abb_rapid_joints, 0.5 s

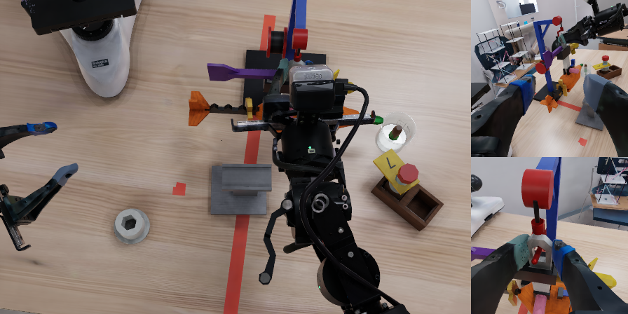R joints 10 11 -29 89 12 -19 -16, 407 -48 226, 95 17 -26, 18 -98 -1, 22. L joints 6 -65 30 73 -17 -31 -70, 257 205 259, 56 -82 11, -80 -57 -17, 45. Camera 56 -18 910, 31 4 -95, 12 -99 0
T_ROB_R: MoveAbsJ [10.2,10.6,-29.0,89.2,12.2,-19.4,-16.1], vmax, fine, tool0;
T_ROB_R: g_MoveTo 21.8;
T_ROB_L: MoveAbsJ [6.2,-64.6,30.1,72.7,-17.1,-30.9,-70.3], vmax, fine, tool0;
T_ROB_L: g_MoveTo 44.7;

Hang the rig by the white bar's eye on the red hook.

T_ROB_R: MoveAbsJ [10.5,10.6,-29.0,88.2,12.8,-19.0,-15.3], vmax, fine, tool0;
T_ROB_R: g_MoveTo 0.0;
T_ROB_L: g_MoveTo 46.1;
